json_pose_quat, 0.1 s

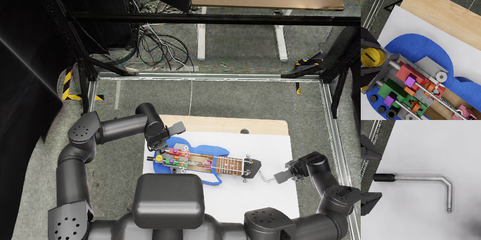R 290 -593 66, 6 -13 -99, 91 42 0, 54. L 373 69 156, -1 -1 -100, -88 -48 1, 31. Camera 59 -16 1364, 36 -1 -93, 3 -100 2
{"right": {"position": [0.290, -0.593, 0.066], "rotation": [0.058, 0.539, 0.840, -0.038], "gripper": 0.054}, "left": {"position": [0.373, 0.069, 0.156], "rotation": [0.007, 0.860, -0.510, -0.002], "gripper": 0.031}}

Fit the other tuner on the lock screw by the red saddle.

{"left": {"position": [0.375, 0.066, 0.159], "rotation": [0.000, 0.726, -0.688, 0.002], "gripper": 0.025}}
